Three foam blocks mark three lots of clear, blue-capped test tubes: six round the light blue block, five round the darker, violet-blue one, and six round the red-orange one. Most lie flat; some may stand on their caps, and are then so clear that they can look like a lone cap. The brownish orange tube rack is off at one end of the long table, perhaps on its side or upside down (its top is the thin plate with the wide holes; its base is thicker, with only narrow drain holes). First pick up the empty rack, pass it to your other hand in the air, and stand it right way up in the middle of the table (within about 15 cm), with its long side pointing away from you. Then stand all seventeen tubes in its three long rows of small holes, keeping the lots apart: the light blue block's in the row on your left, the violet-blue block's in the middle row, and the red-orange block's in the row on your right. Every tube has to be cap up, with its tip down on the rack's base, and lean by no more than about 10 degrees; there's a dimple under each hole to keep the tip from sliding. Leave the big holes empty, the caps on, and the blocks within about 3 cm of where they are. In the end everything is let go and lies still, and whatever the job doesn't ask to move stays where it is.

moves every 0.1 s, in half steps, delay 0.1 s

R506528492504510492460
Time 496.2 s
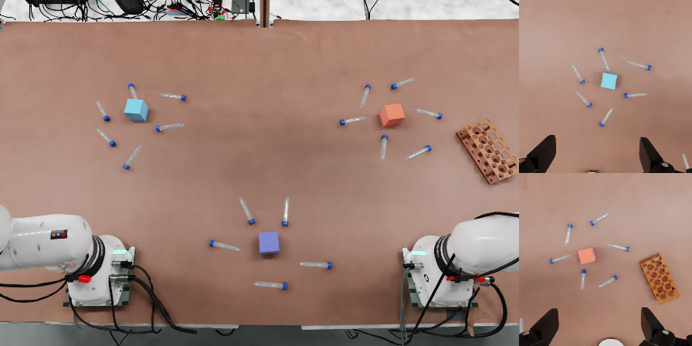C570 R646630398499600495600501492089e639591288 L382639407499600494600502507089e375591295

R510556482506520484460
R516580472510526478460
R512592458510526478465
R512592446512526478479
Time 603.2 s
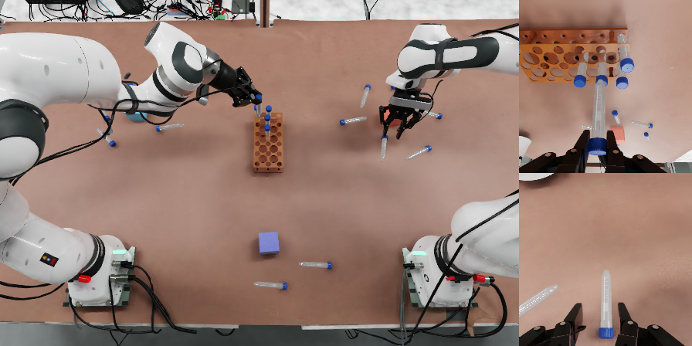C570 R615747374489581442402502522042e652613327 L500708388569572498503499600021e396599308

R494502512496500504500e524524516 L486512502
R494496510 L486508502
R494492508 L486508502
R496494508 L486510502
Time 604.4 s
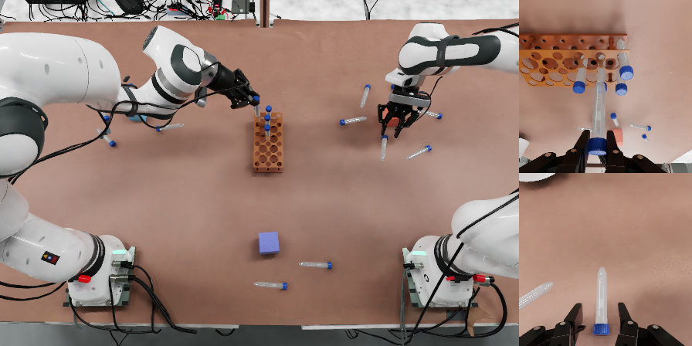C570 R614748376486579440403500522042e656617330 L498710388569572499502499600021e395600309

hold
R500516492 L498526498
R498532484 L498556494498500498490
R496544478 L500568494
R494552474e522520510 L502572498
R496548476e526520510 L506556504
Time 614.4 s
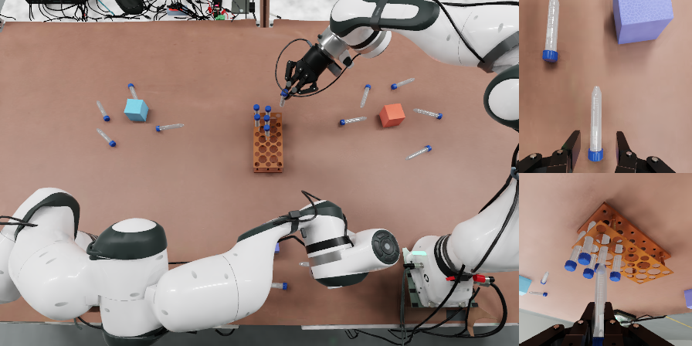C570 R519713393438566458563512424013e625618332 L546748268481598500507501600042e447640252

R476512526482532494490 L512500498504498510500
R480514524482532494490 L512500496504502510500
R484512522488524496490 L512498494504502506500
R488510518496516500490 L512492496e506530492
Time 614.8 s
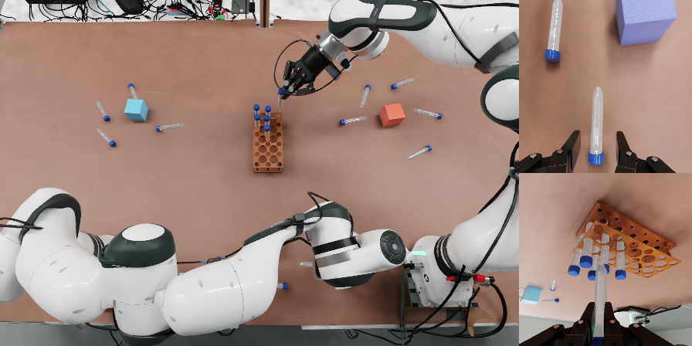C570 R517714394435564460554502416013e624618333 L546750268476597500506501600042e449646251

R490508516500510500490 L510488498
R490506516500508500490 L508484500
R490506516502508500490 L506482498
R490504516502508500490 L504484496
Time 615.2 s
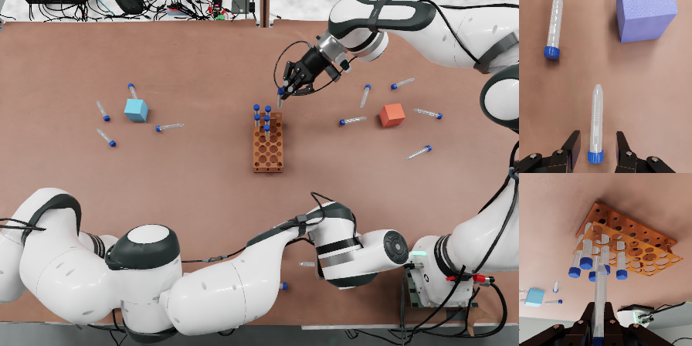C570 R517715395434564460552501414013e624618333 L547750268475597500505501600042e450649251

R492504514 L502490496
R494502508
R496498504
R500496504 L498504504
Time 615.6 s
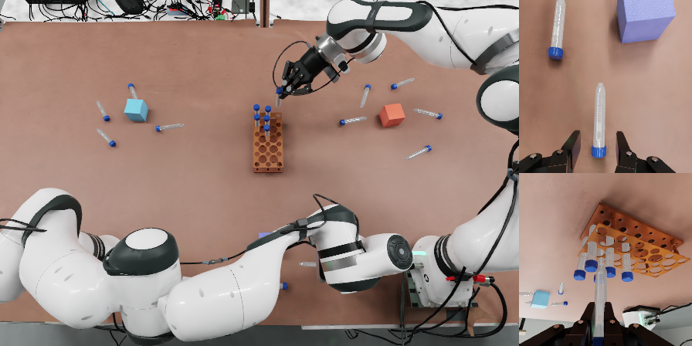C570 R516716396433564463549501413013e623619333 L548748267476597502506500600042e450650250

R500494504 L498502504
R502494504
R502494502
R502496500
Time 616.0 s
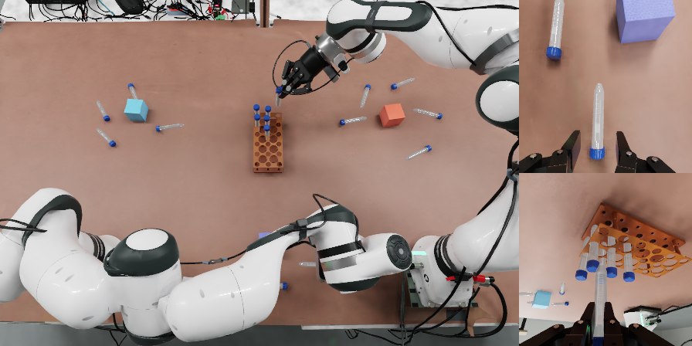C570 R516716397433564463549501413013e622619333 L548749267475597502506500600042e450650250

R502498498
R502498496
R502498496
R502498496
R502498496
R502498496
R502498496
R504528498498498500490 L498516496
R508558500496498498490 L496532494500502500500
R508564500 L496534494
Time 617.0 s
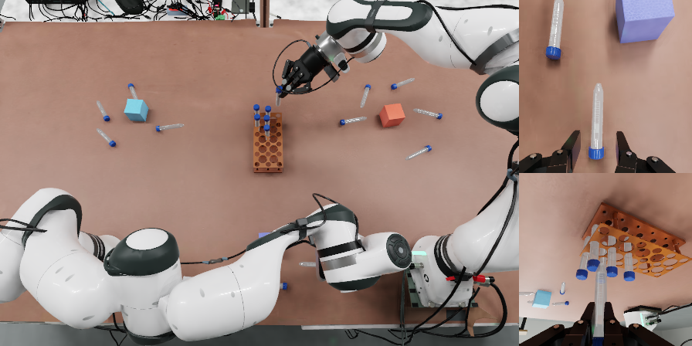C570 R516716397433564463549501413013e622619333 L548749267475597501505500600042e450650250

R502570500 L496542494
R498570500 L500548496e500530476
R494558504 L502546496e498532474
R492548508 L502544502504504496500
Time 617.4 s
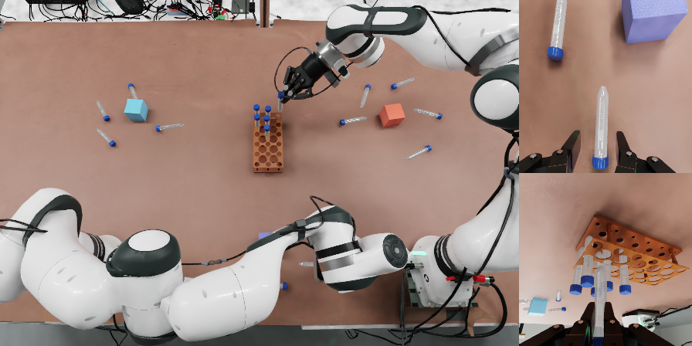C570 R518723396433564461549498413013e622621335 L546753266474597499504502600042e450652250

R492536510 L502532506506506498500
R492526512 L502520506506506496500
R492522512 L506510508506504496500e496518478
R492520512 L506506508506504496500e496518476
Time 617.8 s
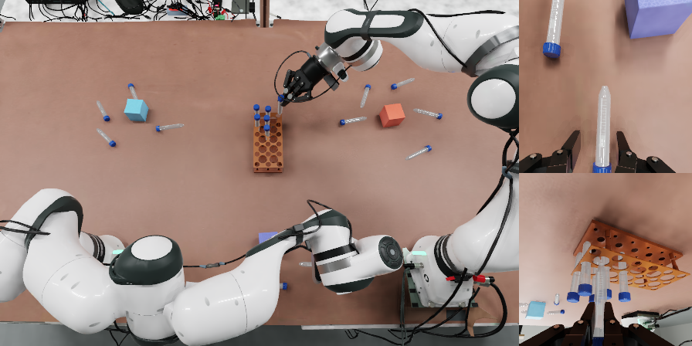C570 R518726395433564461549498413013e622623336 L546757265474597499505503600042e450655248

R492522512 L504508510506504498500
R492522510 L496512508506504500500
R494522508 L494514504
R496520506 L496512502
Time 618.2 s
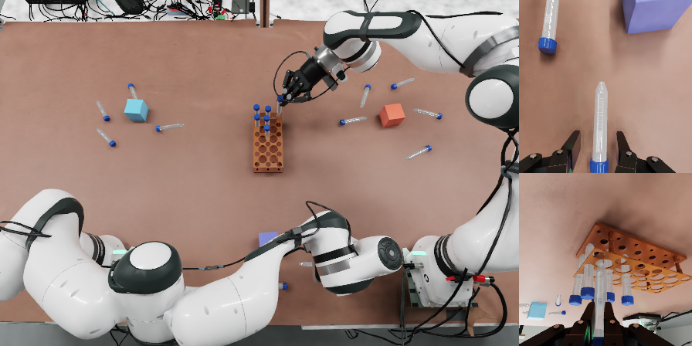C570 R517728396433564462549499413013e621624336 L547758266476597501506501600042e450656246

R500518504 L498508502e498520486
R502514504 L500506504e498522486
R502512502 L498506506
R502512502 L498508504
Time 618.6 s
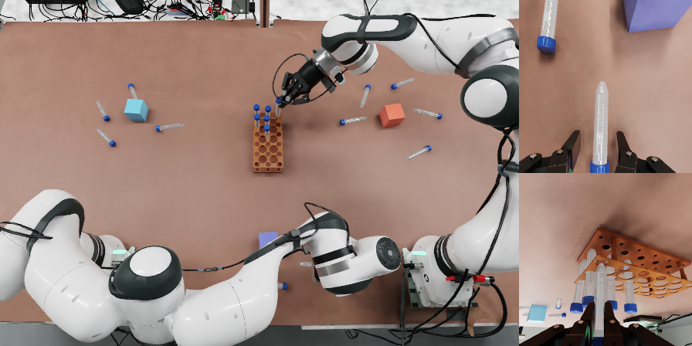C570 R516731397433564462549499413013e621626338 L547759266476597500506501600042e450658245

R502516500 L496506500
R504520500 L498504500
R504530500
R504534500 Le500518492
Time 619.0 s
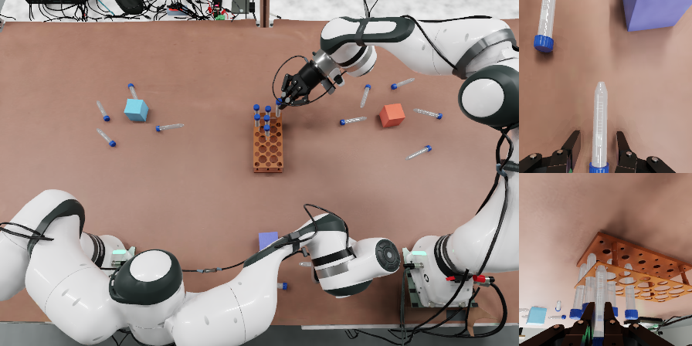C570 R516733397433564462549500413013e621627339 L547759266476597501506500600042e449659244

R502528500 Le498520490
R502526502 L498502504
R500520502 L500506502
R502518502 L500504498
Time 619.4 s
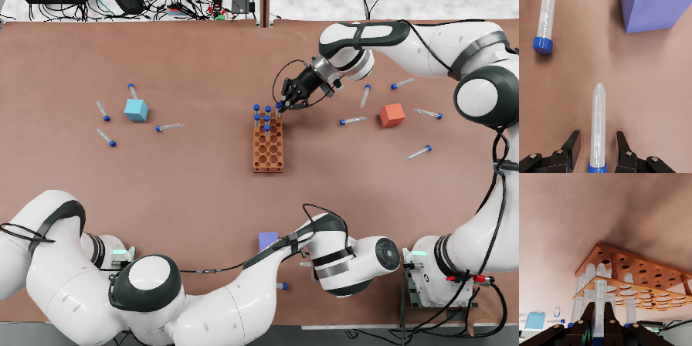C570 R516738397433564462549499413013e620630340 L546759266476597501506500600042e449661243

R502516502
R502516500 L502496502
R502516500 L502496502
R502512500 Le500512498
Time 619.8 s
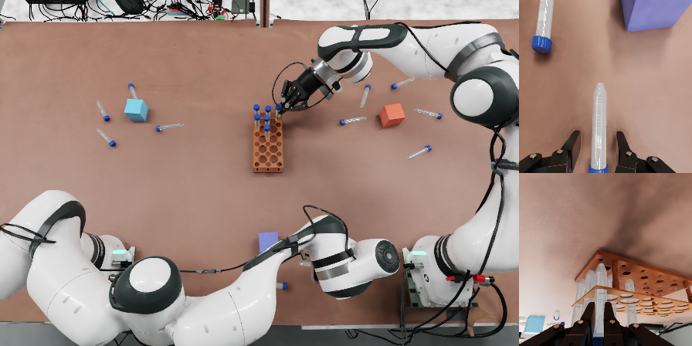C570 R516741397433564462549500413013e620632341 L546760266476597502507500600042e449662242

R502506500 Le500512496
hold
R504498502500498498516 L500504502502502500460
R504496502500498498516 L498504498502502500460
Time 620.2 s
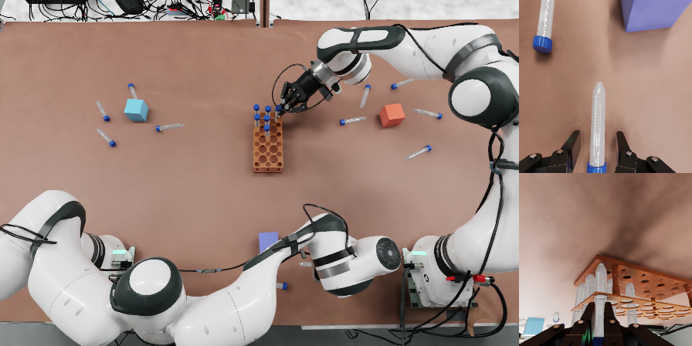C570 R516743397433564462549500413013e620633342 L547759267476597501506500600042e449663242

R502496500500500498516 L498500498500502500460
R502496498498500498507 L500498500500500500473
R502498496 L500498500500500500487
R502498496 L500498502500500500487
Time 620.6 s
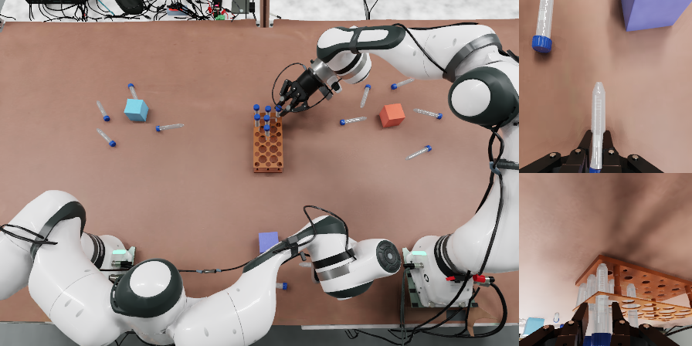C570 R516743397433564462550500413029e620633342 L547760266476597502507500600013e449664242

R502498496 L498498500500500500487
R502498496
R502498496
hold
hold
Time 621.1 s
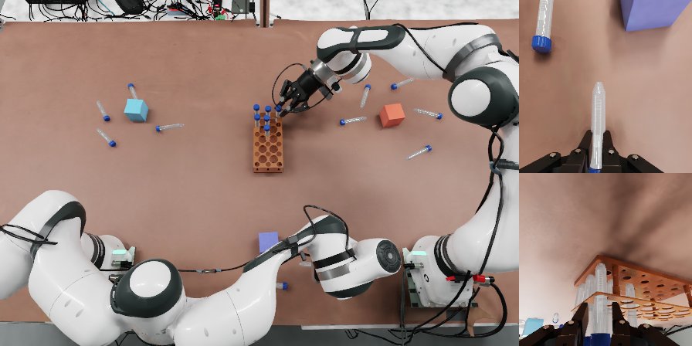C570 R517743397434564462550499413029e620633342 L547759266476597502507500600013e449664242

hold
hold
hold
hold
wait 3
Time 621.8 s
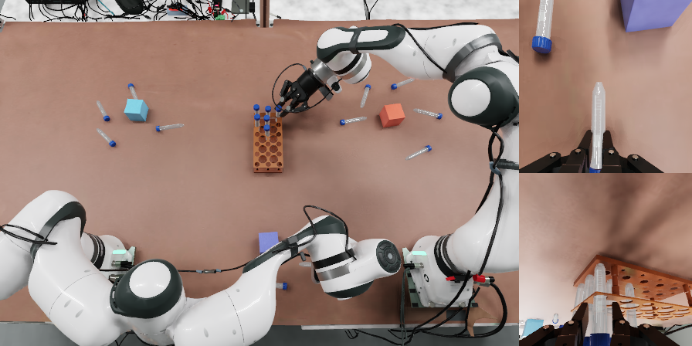C570 R517743397434564461549499413029e620633342 L546760266476597502507500600013e449664242

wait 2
R522484512 L502482500
R540470524 L502464500
R554460524512490506513 L498446508502514504490
R558454520522480514513 L492434512502530508490
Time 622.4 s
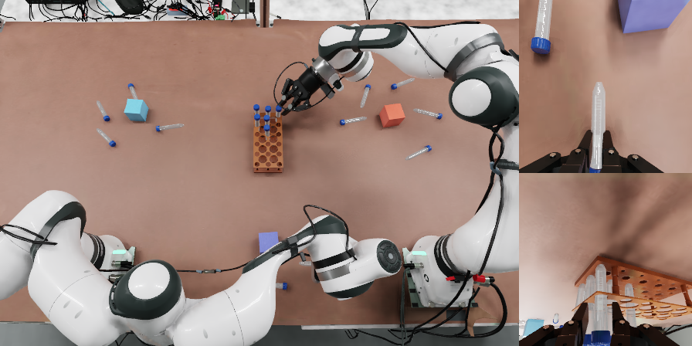C570 R519741398434565461550499413030e621632341 L547758267476597503508499600013e449663241

R570458506530472520512 L484426532504542512490
R580466494536468522500 L478424550508548516490
R564478484528474518500 L482440544508536512490
R568482474528474518500 L480446552508536514490
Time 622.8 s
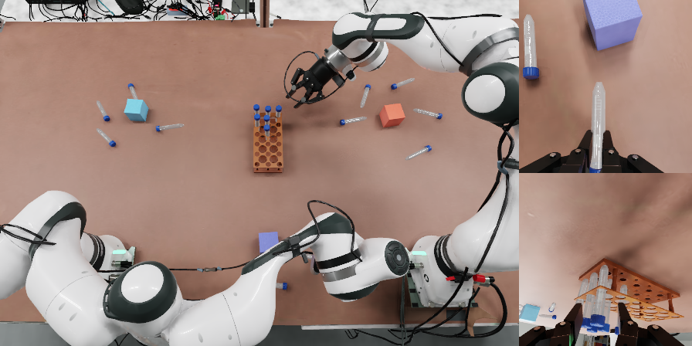C570 R529736403434566462559514420042e625628340 L545749271472596509527498596013e448660241

R572484468530470518500 L476448562508540516490
R556488470524474516500 L478458552506532514490
R566486468528472518500 L484470534490564516490
R574486468532470520500 L490480518474596522490
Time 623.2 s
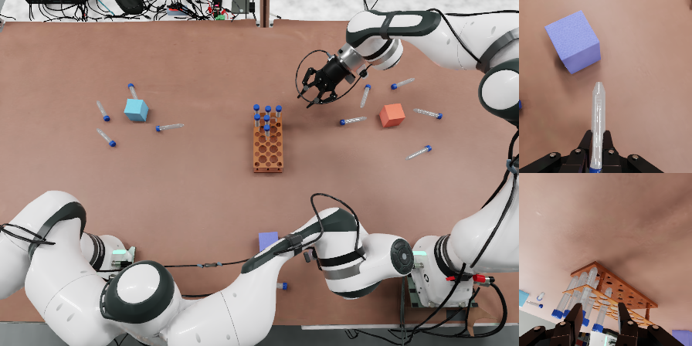C570 R538734401435566462567527431042e631624338 L542743278469594517546499589013e448659241

R586488465536466522500 L492488510462626528490
R594488463538464522500 L496492502456636530490
R598488461540462522500 L500492500452640530490
R596488459540462524500 L506492500450642528490e502454530
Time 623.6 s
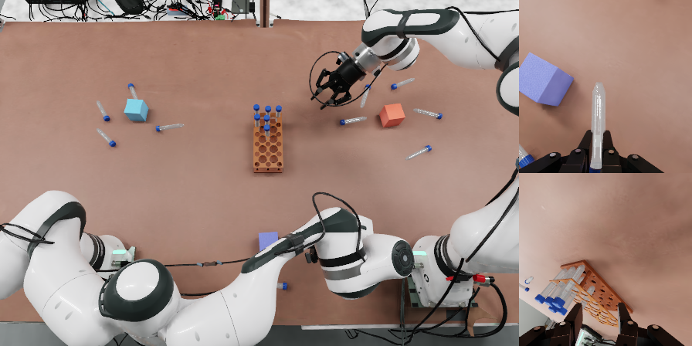C570 R551733399435566463574543448042e637620335 L540742280467592520587521544013e448657242

R594490457540462524500 L510490502448644526490e502452534
R592490457540462522500 L514488498446644526490
R590492457540462522500 L504470520460614524490
R586492459540462522500 L494456548480586522490
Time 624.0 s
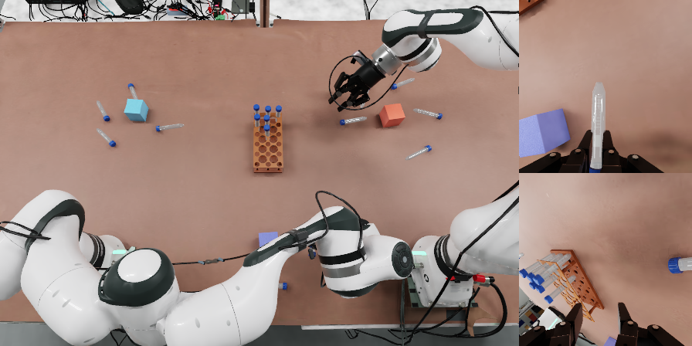C570 R566733396435567463576558470042e644616332 L539743280466592520587539468013e449653244

R560492466532472518500 L496458546492552512490
R560494466532472516500e520472468 L490458554498542512490
R562496466534468518500e520472468 L484456562500542514490
R548496468528474514500 L490462552502532512490
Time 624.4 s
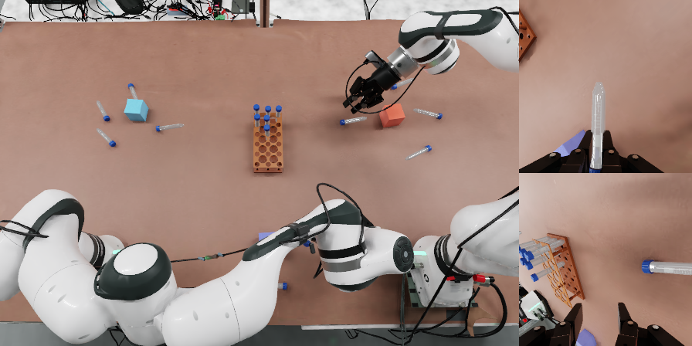C570 R577733393435567464574567491042e648613328 L537738288464590525568544441013e448650245

R560496468530472514500 L486460558502534514490
R572498468532470516500 L484456568504538516490e492462512
R558498472528474514500 L490460558504532512490e492464512
R566498470530474516500 L488460562502534514490
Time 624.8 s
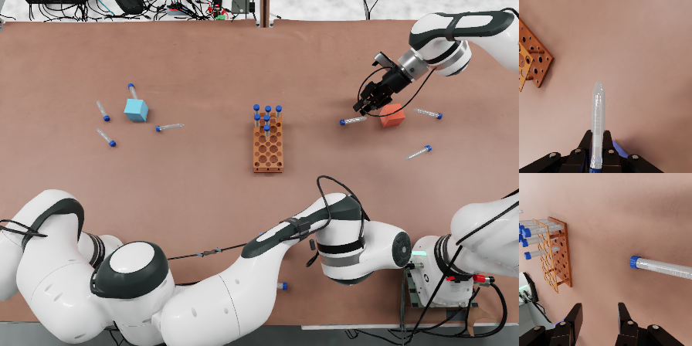C570 R585733391435567464569571509042e651611326 L533734297460586533552551431013e448648246

R572500468532470516500 L488460566500538516490
R556500470528474514500 L494466552500532512490
R562500470530472516500 L492466558500534514490
R566500468532470516500 L488462566500538518490
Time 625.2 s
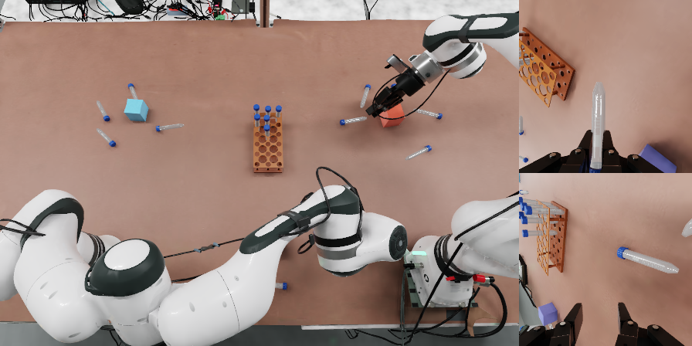C570 R595734388435568465563573526042e654610323 L529729306457581540535555424013e447645246

R552500472528474514500 L494468554500532514490
R560500470530472514500 L490466560500532516490
R566502468534468516500 L490462568502536520490
R552500472528474514500 L496466556502532516490
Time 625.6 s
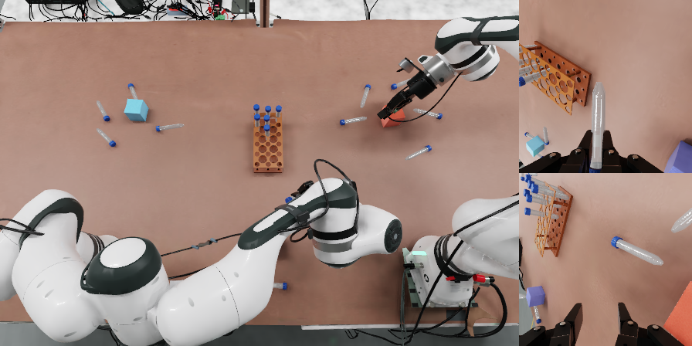C570 R605734386436568465554573542042e657609321 L525726315455577545517557420013e447644246

R558500470530472516500 L494464564502534518490e492466516
R566502468532470516500 L490462572500536522490e490462516
R552502472528474514500 L496468556500530516490
R558502470530472514500 L494472560498532518490
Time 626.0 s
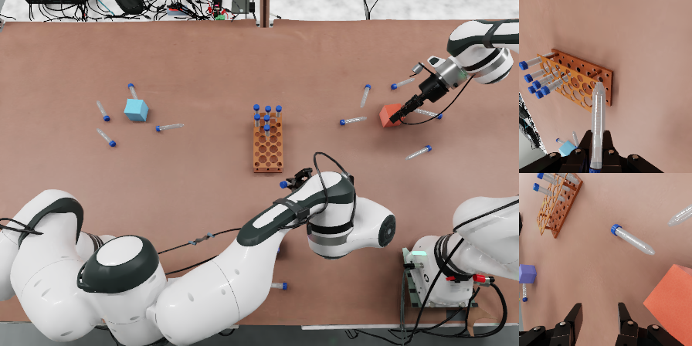C570 R614735384436569466543569558042e660608319 L521722325453570553497559419013e446642247

R564504468534468516500 L494470568498536522490
R550502472528474514500 L500474554498530518490
R556504470530472516500 L498474560496530520490
R564506468532468516500 L496472570496534524490
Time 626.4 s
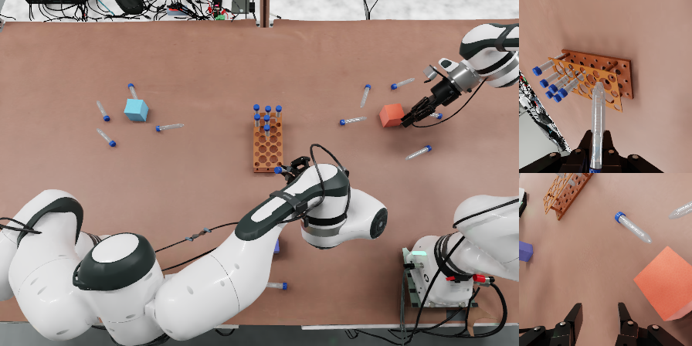C570 R623737381436569467532564570042e663608317 L517719334451565558479557420013e446640247

R550506472528474514500 L502474558498530518490
R554508472530472516500 L498474566498530522490
R560510470534468516500 L496472572498534526490
R546508474528472514500 L504476558498528520490e494470526
